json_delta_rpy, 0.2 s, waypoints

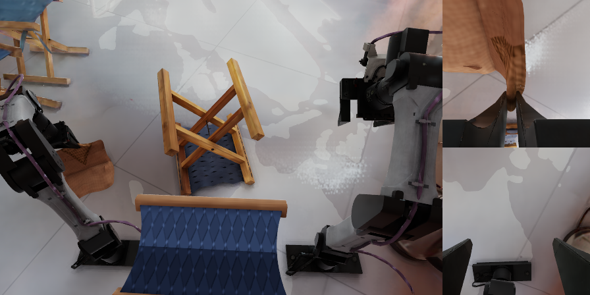R 273 -358 320, 49 -2 -87, -2 -100 1, 87. L 320 495 114, 8 2 -100, 93 37 8, 9. Camera -175 -33 854, 56 3 -83, 3 -100 -2

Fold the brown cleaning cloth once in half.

{"right": {"position": {"x": 0.1, "y": 0.0, "z": 0.1}}, "left": {"position": {"x": 1.1, "y": -0.4, "z": -0.7}, "rotation": {"roll": -0.2, "pitch": -0.4, "yaw": -0.1}, "grip": 0.00}}
